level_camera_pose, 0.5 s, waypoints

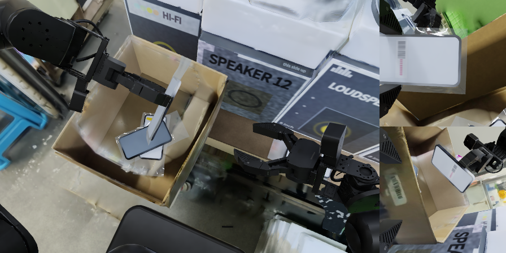R 130 618 190, -78 42 46, 59 27 76, 90. L -53 582 283, 86 44 -24, -21 76 62, 78. Camera 913, 0 94 34, 100 0 0
R532655297422542546559527576090 L487645321586544476479576562078

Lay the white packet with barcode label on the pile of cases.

R513640303411515543545547576090 L494634318592517465514569571062
